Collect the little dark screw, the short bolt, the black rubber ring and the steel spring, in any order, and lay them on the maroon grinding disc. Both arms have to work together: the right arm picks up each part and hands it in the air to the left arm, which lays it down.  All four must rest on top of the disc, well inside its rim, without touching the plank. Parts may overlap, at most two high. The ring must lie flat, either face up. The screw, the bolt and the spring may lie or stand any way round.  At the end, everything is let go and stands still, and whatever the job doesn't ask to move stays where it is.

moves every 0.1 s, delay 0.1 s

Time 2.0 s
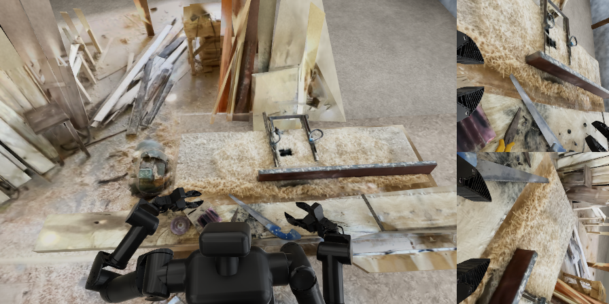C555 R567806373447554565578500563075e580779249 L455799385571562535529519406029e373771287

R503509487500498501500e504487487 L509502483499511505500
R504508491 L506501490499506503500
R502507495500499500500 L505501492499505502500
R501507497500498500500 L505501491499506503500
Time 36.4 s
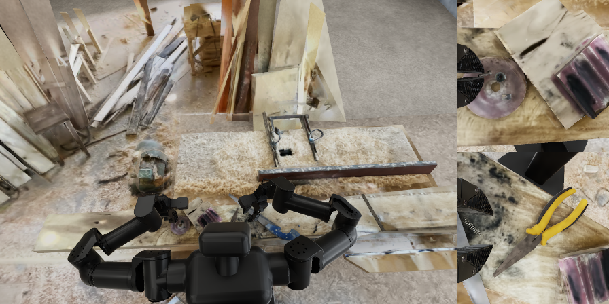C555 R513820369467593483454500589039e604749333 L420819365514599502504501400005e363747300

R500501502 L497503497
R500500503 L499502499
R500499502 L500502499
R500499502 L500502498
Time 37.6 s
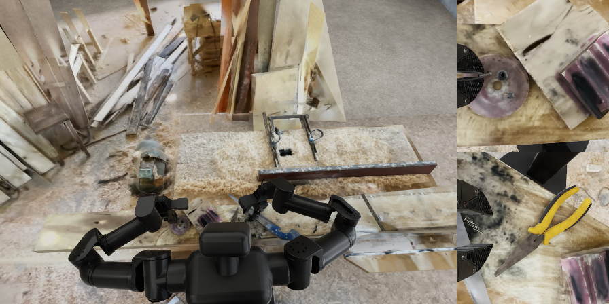C555 R513822369468593483453500588033e604751332 L419822365513599500505500400005e363748300

R500513497 L501515499
R500510499 L501508500
R500507499 L500503500
R501503498 L500500501501500500515
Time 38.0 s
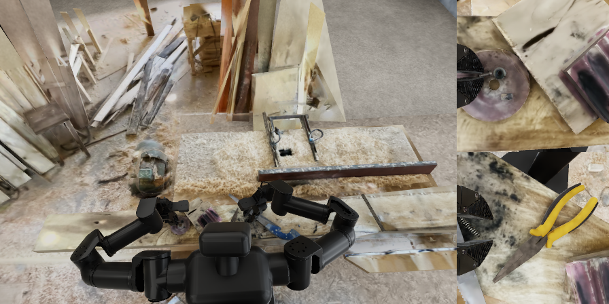C555 R513826368468593483453500588027e603752332 L420826364513599500504499400005e364749300

R501502497 L500500501501500500515
R501501494 L501499501500500500513
R502501492 L501499501500500500506
R502501492
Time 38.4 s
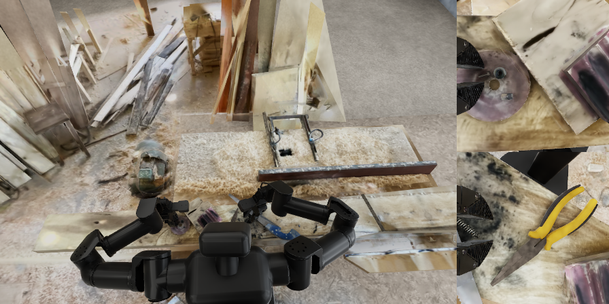C555 R513827367468593483453500588027e604752332 L420826364513599500505499400018e364749300

R502501492
R502501495
R503501495
R503501494
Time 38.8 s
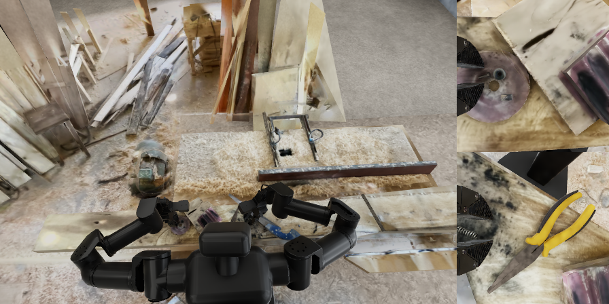C555 R514827365468593483453500588027e605752331 L420826365513599500505500400019e364750300

R502501495
R502501497
R502501499
hold
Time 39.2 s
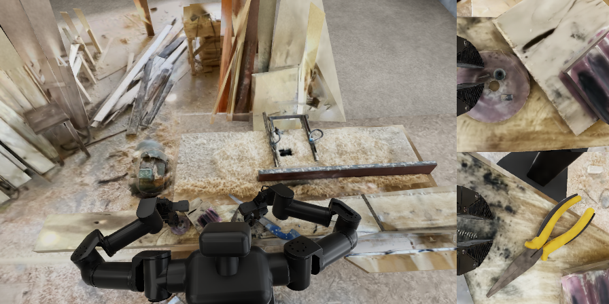C555 R514827363468593483453500588027e605752330 L420826365513599500505500400019e364749300

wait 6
R501499502497498505493 L502487501501501499500
R502498504495497509493 L504474501
R507500508495499508495 L512467505503501494500
R506500506495498507500 L521469507504501489500
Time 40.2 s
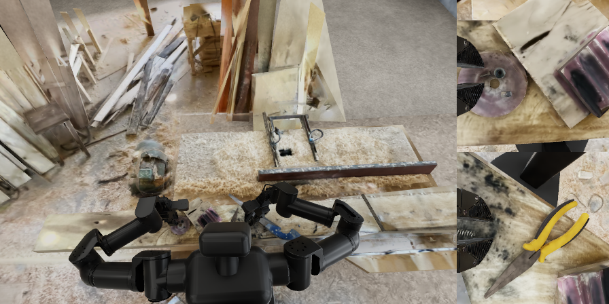C555 R514826363461590478450500587021e607751328 L421820364516599500504500400019e363748300

R505500506495498507500 L522469509505501489500
R504500505497499504500 L513481506504500494500
R504500504497499504500 L518488506504500494506
R503499503496498506500 L529490506503501490506
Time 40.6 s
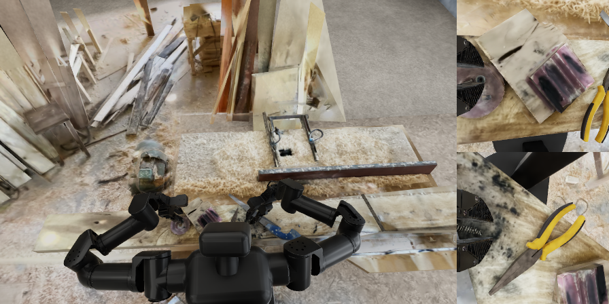C555 R516826365455584472447500585020e607752327 L429811367528596505504504400020e362745299

R504500505495499506500 L536488508504502488505
R502500504497499504500 L522492506503501493500
R500501503 L522496506503500493500
R499501501 L531498508503501490500
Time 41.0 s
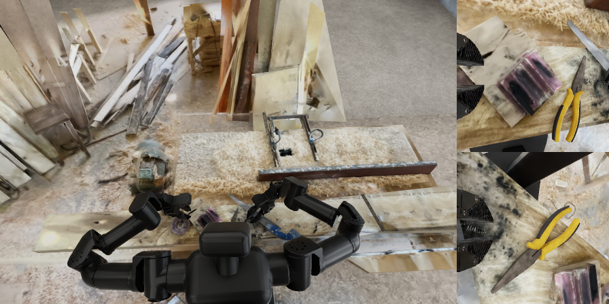C555 R517826366450580467445500584020e607752327 L440808369540591508503508400025e364750300

R499502500 L538499507503502488500
L524499505502500493500
L523501504503500493500
L531501507504501490500
